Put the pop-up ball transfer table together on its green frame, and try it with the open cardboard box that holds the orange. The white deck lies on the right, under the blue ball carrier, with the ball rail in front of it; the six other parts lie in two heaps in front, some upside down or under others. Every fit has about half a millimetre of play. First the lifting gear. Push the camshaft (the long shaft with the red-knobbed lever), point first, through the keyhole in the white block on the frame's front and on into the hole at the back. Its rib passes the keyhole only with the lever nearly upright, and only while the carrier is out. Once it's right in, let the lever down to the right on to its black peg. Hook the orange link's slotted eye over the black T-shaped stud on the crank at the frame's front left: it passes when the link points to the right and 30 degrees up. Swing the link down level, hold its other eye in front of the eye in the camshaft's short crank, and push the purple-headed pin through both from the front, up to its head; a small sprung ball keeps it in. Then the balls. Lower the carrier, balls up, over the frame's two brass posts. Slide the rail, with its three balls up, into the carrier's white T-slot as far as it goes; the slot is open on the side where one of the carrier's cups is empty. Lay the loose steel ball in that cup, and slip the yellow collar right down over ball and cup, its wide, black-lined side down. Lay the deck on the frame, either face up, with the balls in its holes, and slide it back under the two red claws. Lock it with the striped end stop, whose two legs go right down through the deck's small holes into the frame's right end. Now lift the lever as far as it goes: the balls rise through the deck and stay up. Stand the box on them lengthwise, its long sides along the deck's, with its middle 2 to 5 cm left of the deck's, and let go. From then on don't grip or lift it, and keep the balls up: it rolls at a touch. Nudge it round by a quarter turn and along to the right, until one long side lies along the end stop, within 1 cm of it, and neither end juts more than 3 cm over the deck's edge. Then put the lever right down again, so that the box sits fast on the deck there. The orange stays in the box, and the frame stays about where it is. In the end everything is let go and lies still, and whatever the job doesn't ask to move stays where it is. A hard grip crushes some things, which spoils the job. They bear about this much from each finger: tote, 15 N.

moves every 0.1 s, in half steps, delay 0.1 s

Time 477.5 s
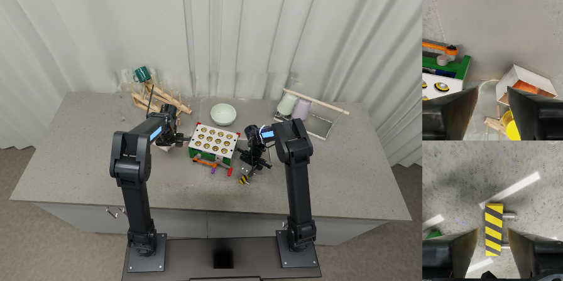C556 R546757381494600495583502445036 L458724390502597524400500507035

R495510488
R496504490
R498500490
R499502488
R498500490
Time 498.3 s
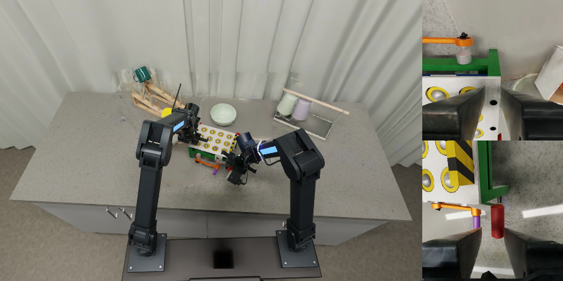C556 R521743376461590520584544468027 L477739403505598517405499532018

R450460532517490521500 L499522484492498500500
R450460532517490521500 L499522484494500500500
R450460532517490521500 L499522486494500500500
R450460532517490521500 L499522486492500500500
R450460532517490521500 L499522484492498500500
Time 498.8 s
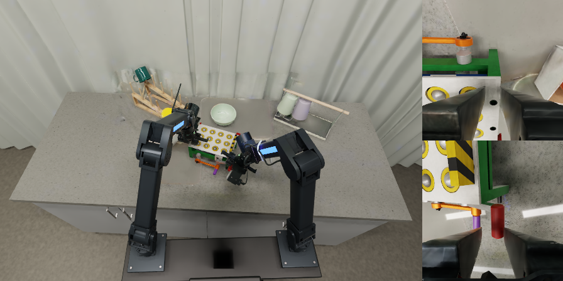C556 R521743376461590520584544468027 L477739403505598517405499532018

R450460532517490521500 L499522484492498500500
R450460532517490521500 L499520486494500498500
R454462530515492521500 L499522486494500500500
R457466526515492519500 L499522484492500500500
R465472520511494515500 L499522484492498500500
R475480515510494510500 L499522484492498500500
R484486509506496506500 L499522486492500500500
R492494504504498504500 L499522486494500500500
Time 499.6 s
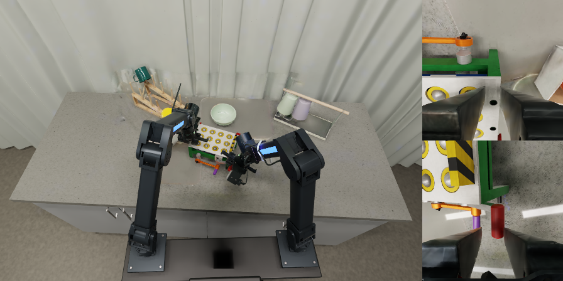C556 R521743376461590520584544468027 L477739403505599516405500532018

R498498502502498502500 L499520484494500500500
R504502498500500500500 L499522486494498500500
R506504496500500504507 L499522486492498500500
R508508494502500508507 L499520486492500500500
R502508500509496520505 L499522484492500500500
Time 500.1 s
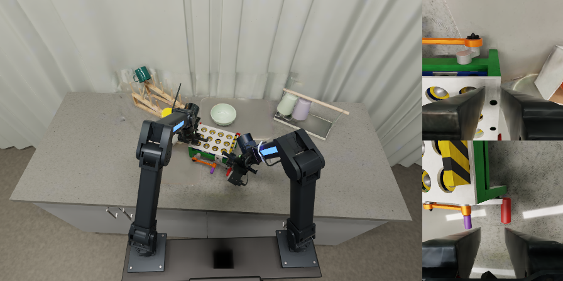C556 R522744375460589521583545468031 L477739403505598516405500532018

R496508504517494529500 L499522484494500500500
R492508508519494531500 L499520486494498500500
R488508509517494527500 L499522486492498500500
R488504509513494519500 L499522486492500500500
R488504507508496510500 L499522484494500500500
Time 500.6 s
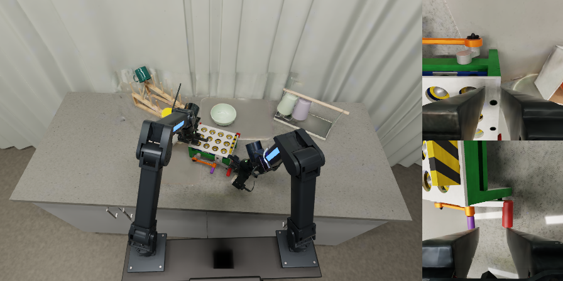C556 R522747376445578529574562474033 L477739403505599516405500532018

R488506505504496506500 L499522484494500500500
R488510503 L499522486492498500500
R488508503 L499522486492498500500
R488506503 L499522484492500500500
R490502502 L499520484494500500500
